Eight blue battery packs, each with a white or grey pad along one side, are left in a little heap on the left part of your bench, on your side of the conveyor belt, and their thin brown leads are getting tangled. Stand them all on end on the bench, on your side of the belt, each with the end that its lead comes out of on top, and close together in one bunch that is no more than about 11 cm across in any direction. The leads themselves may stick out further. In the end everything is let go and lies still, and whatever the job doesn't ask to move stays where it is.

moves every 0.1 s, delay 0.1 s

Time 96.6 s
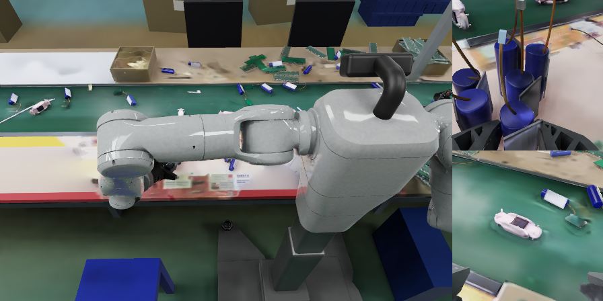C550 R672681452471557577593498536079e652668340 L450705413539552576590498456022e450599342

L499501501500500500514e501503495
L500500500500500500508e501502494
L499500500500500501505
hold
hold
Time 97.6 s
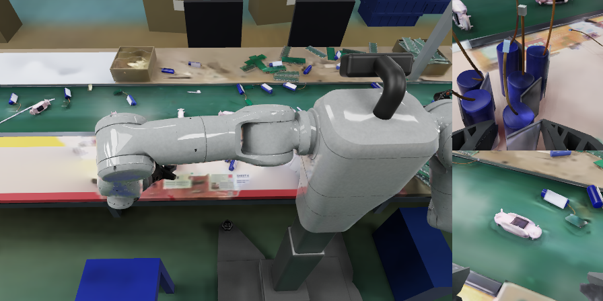C550 R672681452471557577593498536079e652668340 L449702411538552576590498456029e451596338

L506471496493495498500
L516467504488492498500
L532466514488492497500
L537470518487490497500
L540482519487491497500
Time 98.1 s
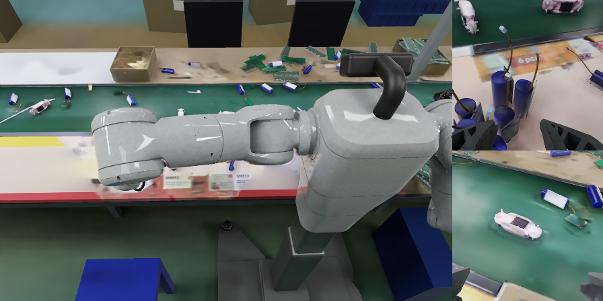C550 R672681452471557577593498536079e652668340 L455688412530564570595488471029e459582328

L538493518487493498500
L528497512491496498500
L526502512492495498500
L526511512488492498500
L528509512491495497500
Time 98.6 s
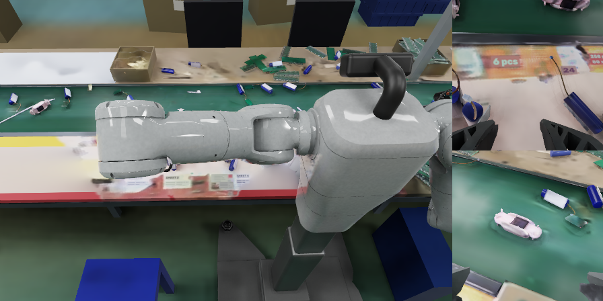C550 R672681452471557577593498536079e652668340 L470687419523578559597479490029e461578328

L527508513491495498500
L528511513488493498500
L526506513492496498500e488513519
L522505512491494498500e488515521
L522510510486491498500
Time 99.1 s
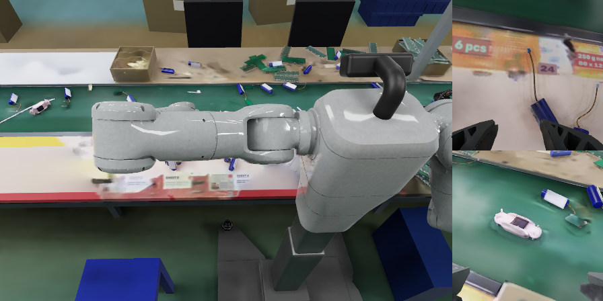C550 R672681452471557577593498536079e652668340 L483692425520587546596474507029e455585336

L522507511485491497500
L514504510486491497500
L506502509486490497500
L503502506486490497500
L500501506486490498500
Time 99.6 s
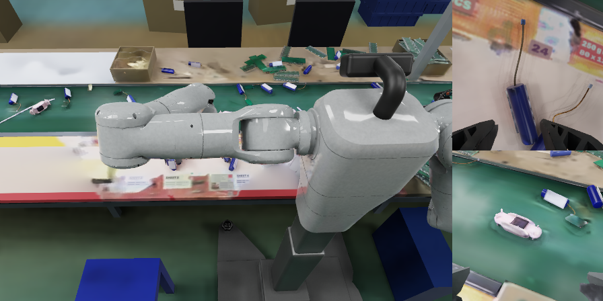C550 R672681452471557577593498536079e652668340 L491696427519596521591474533029e449598349

L500501505486489498500
L500502506487490498500
L500503506487490498500
L500503506492493498500
L499503505497497499500
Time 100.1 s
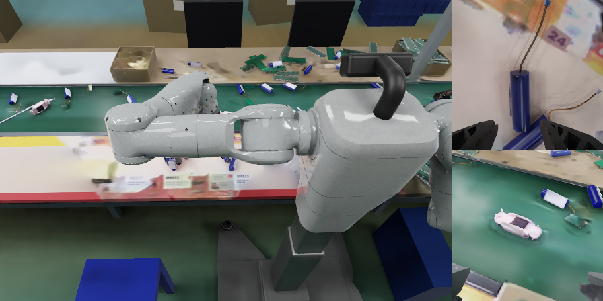C550 R672681452471557577593498536079e652668340 L493698427522597500582482555029e448609359

L499503502
L500504502
L499505501
L499506501
L499506500
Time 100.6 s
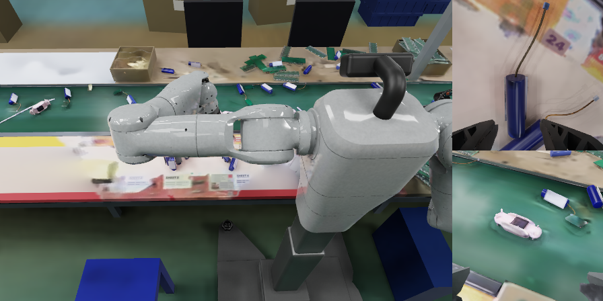C550 R672681452471557577593498536079e652668340 L493700428523597498581482556029e448611361

L500505500
L499506500
L499506500
L499506500
L499506500
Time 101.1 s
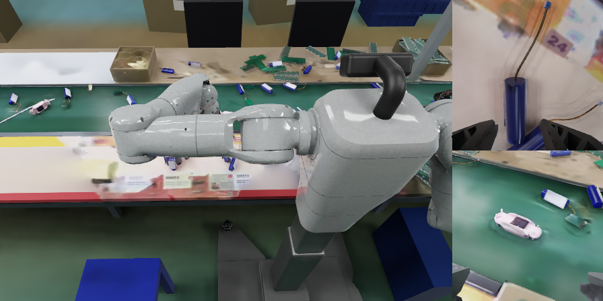C550 R672681452471557577593498536079e652668340 L494702429523597498581482556029e448612362

L499506500
L499506500
L499504500
L499502499
L498501500
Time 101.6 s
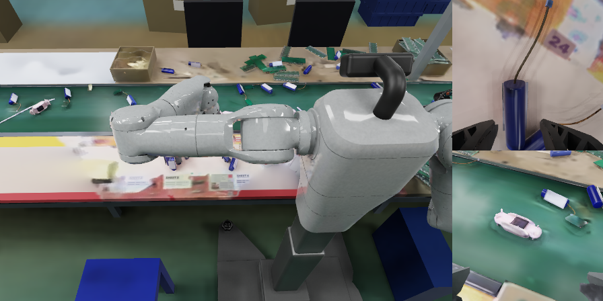C550 R672681452471557577593498536079e652668340 L494704429523597498581482556029e448614363

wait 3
L500510498494500503505
L502518497487501506505
L506517500491501503500
L504513502
L501512500
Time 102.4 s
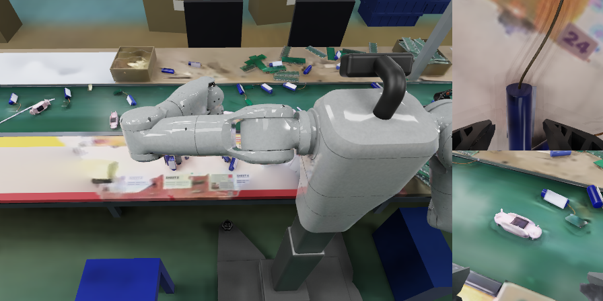C550 R672681452471557577593498536079e652668340 L495710428518598487582493557033e450620370

L502512498
L501508498
L501505499
L500502500500500500467
L500501500500500500467
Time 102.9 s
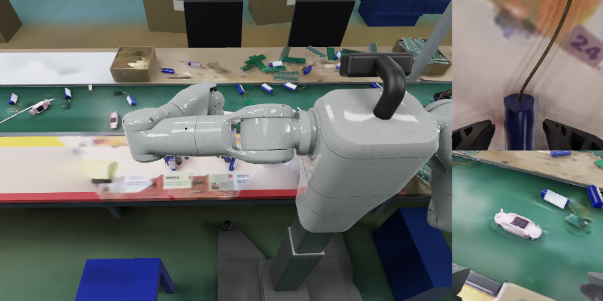C550 R672681452471557577593498536079e652668340 L495714427518597487582493557027e451622370

L500500500500500500482
L500500500500500500482
L500500500500500500482
L500495500
L501490501
L500481502503500501490
L499476502505500502490
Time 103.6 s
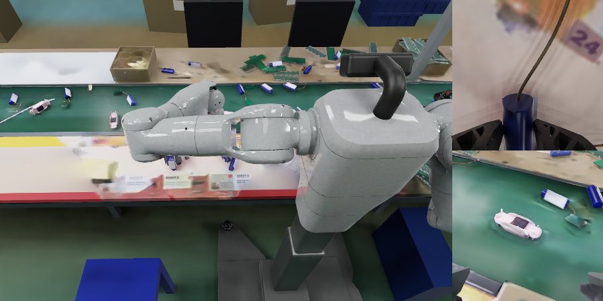C550 R672681452471557577593498536079e652668340 L495712427518598487582493557020e450620369

L489477496511501506490
L479480492516502508490
L474485484515503509490
L472490481514503509490
L483495485509502505490
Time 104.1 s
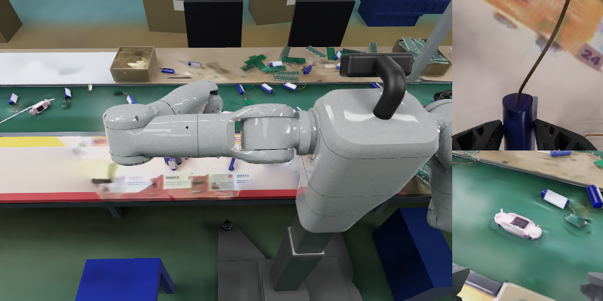C550 R672681452471557577593498536079e652668340 L485702425505599511584490553020e448605355

L481496485509501505490
L474494486515502508490
L483497486508501505490e509468485
L490499486507501504490e509473492
L483495491514502508490
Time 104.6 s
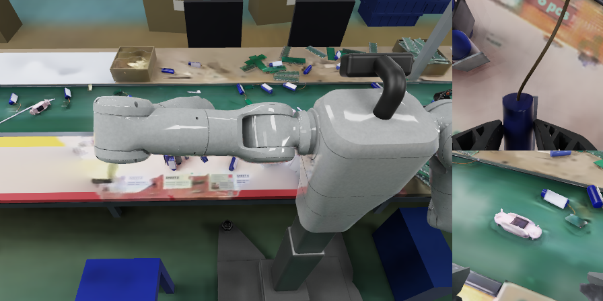C550 R672681452471557577593498536079e652668340 L475700419495595531587489549020e452588343

L484497486515501509490
L490499488515501508490
L496501490515501508490
L497502492515501508490
L499503492514502508490
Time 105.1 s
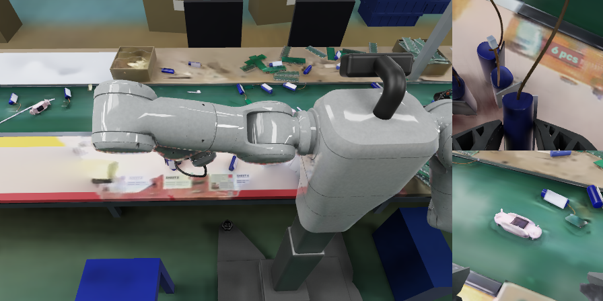C550 R672681452471557577593498536079e652668340 L467697417481578560590490542020e455581341

L498503492514501508490
L496504493515501508490
L496505494515501508490
L495506494514501508490
L496507495515501509490
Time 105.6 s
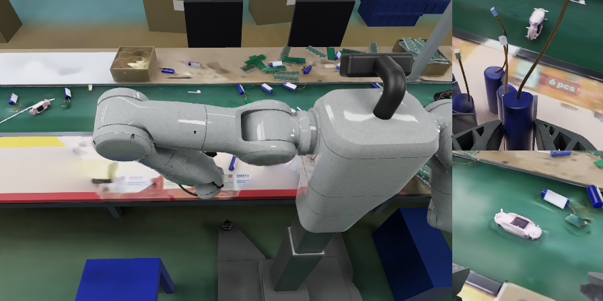C550 R672681452471557577593498536079e652668340 L466696417473552581593492536020e450592348

L495507496515501509490
L497508497511500507490
L496504500509500505490
L498503503510501503490
L497503503512501504490e507529465
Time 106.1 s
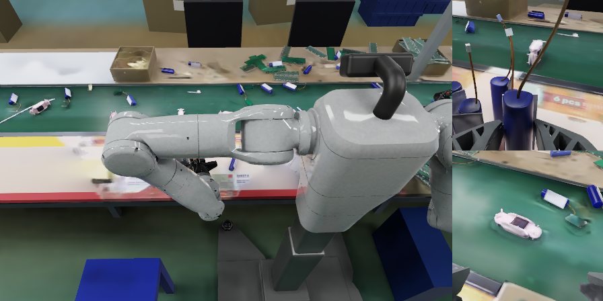C550 R672681452471557577593498536079e652668340 L465698415469530590594498533020e448609350

L498504504510501503490e508527463
L502508505507501501490e509526466
L505509507505500499490e508522474
L501505506
L499503504
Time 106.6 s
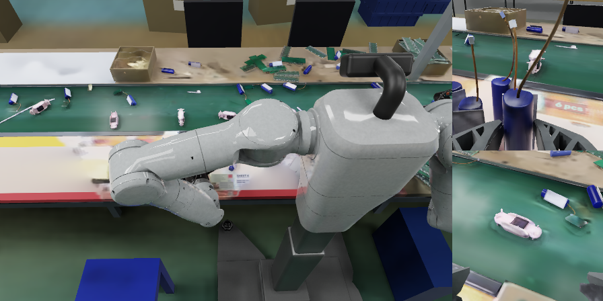C550 R672681452471557577593498536079e652668340 L464700416469521593595498532020e451617338

L498504503
L498504503e507506481
L499503503e509507476
L496500502
L497499502
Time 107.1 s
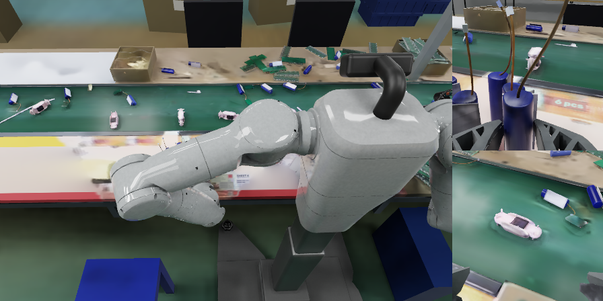C550 R672681452471557577593498536079e652668340 L464703417469521593595497532020e453620332

L499499502
hold
hold
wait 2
L497503503
L494507505
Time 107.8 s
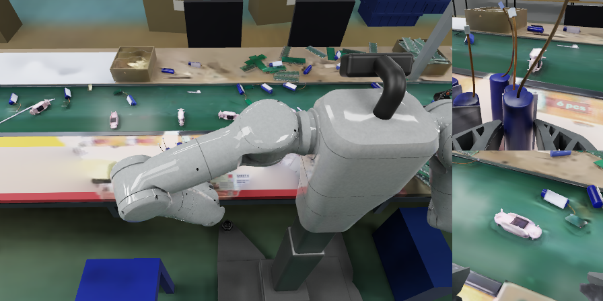C550 R672681452471557577593498536079e652668340 L463703418469521593595498532020e454620331

L495508504
L498506503e511510481
L499504501e513509477
L496501500
L498500500500500500514
